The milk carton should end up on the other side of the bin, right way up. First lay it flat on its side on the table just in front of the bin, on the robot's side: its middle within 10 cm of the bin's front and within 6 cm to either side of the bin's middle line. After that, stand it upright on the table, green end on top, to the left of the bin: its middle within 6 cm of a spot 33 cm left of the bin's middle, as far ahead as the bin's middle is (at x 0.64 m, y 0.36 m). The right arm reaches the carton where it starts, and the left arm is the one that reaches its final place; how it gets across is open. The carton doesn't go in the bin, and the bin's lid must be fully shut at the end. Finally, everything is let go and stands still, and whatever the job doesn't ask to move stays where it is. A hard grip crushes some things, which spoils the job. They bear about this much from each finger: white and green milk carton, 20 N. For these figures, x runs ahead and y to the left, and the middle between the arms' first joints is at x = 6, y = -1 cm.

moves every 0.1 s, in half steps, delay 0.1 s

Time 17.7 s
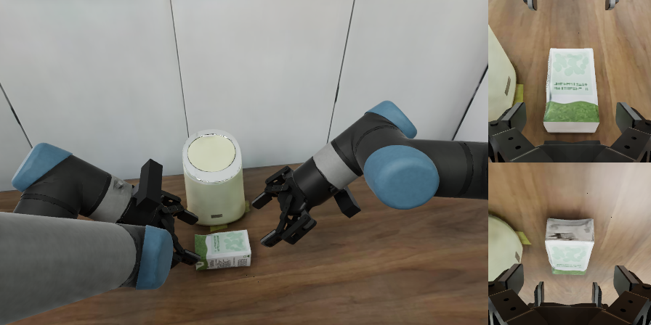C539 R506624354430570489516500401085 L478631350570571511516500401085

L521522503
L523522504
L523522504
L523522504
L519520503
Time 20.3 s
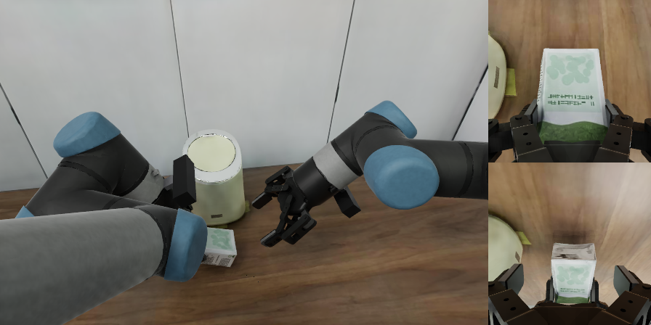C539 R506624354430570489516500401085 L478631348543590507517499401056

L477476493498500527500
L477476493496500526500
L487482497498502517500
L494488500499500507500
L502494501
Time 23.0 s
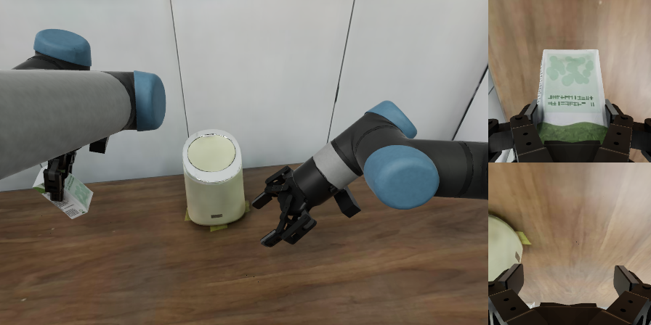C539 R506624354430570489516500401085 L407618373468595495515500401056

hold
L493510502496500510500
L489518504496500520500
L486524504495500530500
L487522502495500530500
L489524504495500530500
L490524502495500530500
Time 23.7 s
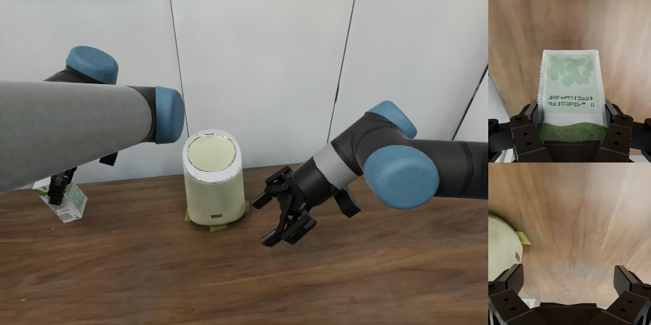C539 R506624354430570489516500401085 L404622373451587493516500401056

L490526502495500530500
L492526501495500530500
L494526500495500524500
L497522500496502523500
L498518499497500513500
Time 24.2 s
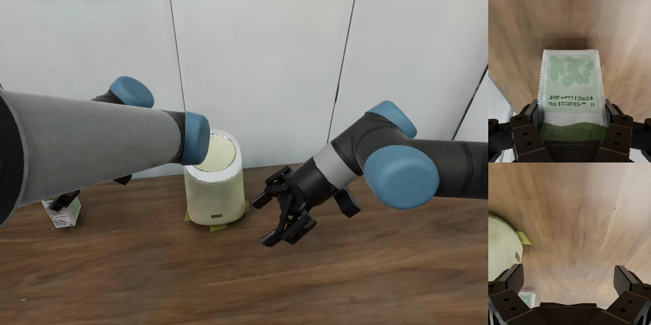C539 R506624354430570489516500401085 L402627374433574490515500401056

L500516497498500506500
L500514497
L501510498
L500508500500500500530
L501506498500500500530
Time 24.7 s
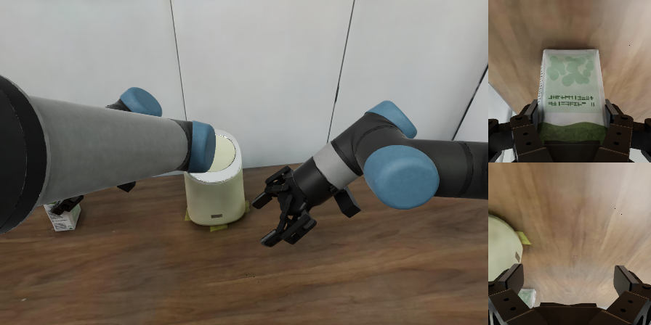C539 R506624354430570489516500401085 L401629374430571489515500401056

L501506498500500500529
L500504497500500500518
L504500498500500500507
L508494499
L516486503
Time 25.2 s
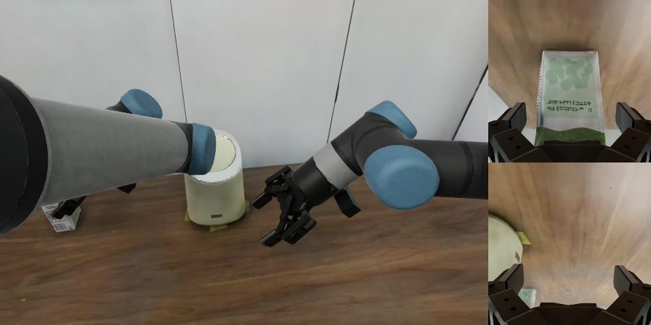C539 R506624354430570489516500401085 L402630374430571489515500401085

L519480503
L522476506
L520474504
L522474506
L522474506
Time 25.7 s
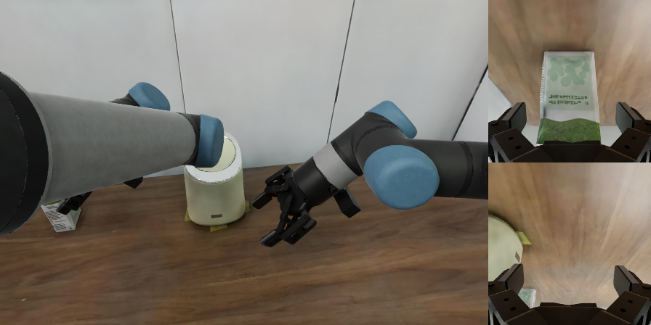C539 R506624354430570489516500401085 L406626374430571489515500401085

L522474506
L522472506
L522472506
L522474506
L522474506
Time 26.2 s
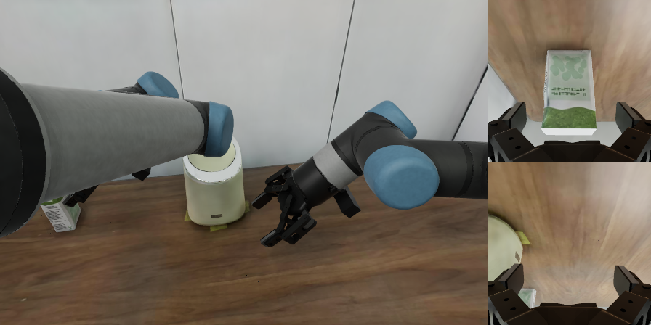C539 R506624354430570489516500401085 L410622375430570489515500401085

L523474504
L523472504
L521474503
L513480503
L507488504
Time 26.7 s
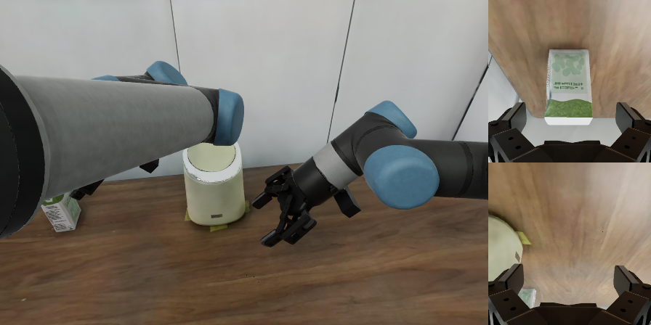C539 R506624354430570489516500401085 L414617376430570489515500401085

L503492503
L502494501
L502494501
L502494501
hold
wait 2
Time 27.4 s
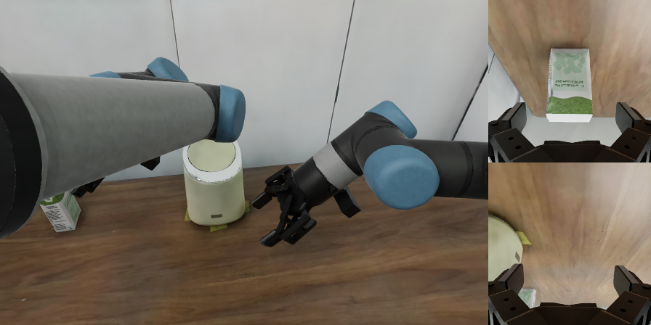C539 R506624354430570489516500401085 L415616376430571489515500401085

hold
hold
hold
hold
hold
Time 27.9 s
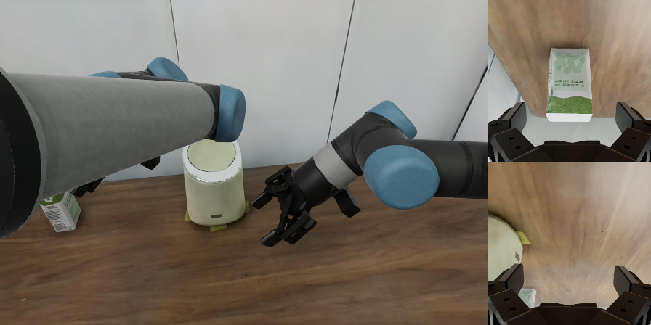C539 R506624354430570489516500401085 L415616376430571489515500401085

hold
hold
hold
hold
hold
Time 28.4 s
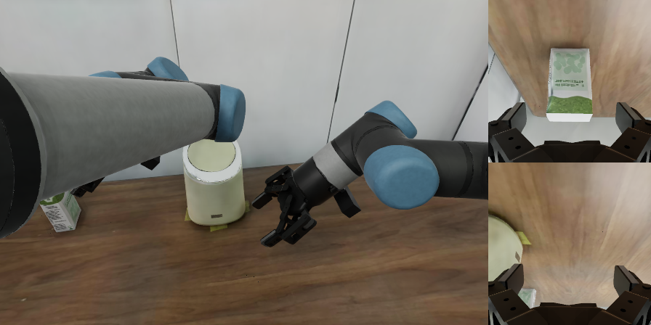C539 R506624354430570489516500401085 L415616376430571489515500401085

done
